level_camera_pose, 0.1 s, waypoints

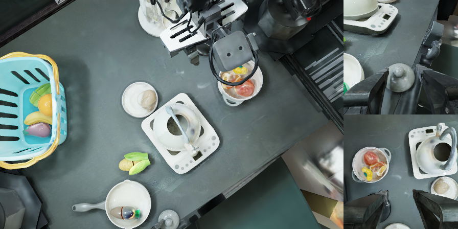R 68 488 190, 16 95 -27, -87 2 -49, 35. L -8 669 -203, 51 32 80, 84 0 -54, 41. Camera 703, 0 99 14, 100 0 0
R517622297516595473413502451035 L498667199551532580584500446041

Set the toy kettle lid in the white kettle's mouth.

R517622298516595473413501452035 L498669200550532580585501447040
